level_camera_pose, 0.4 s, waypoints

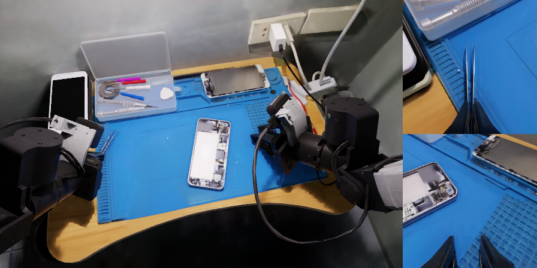R 136 524 258, -65 55 53, 64 1 77, 24. L -192 528 204, 24 72 65, 94 0 -34, 6. Camera 548, 2 90 44, 100 -3 0
R534631315435555553564501577024 L452632301524572565594500466006

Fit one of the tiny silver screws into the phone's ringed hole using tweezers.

R534631315435555553564500577024 L452632301524573565594500466021
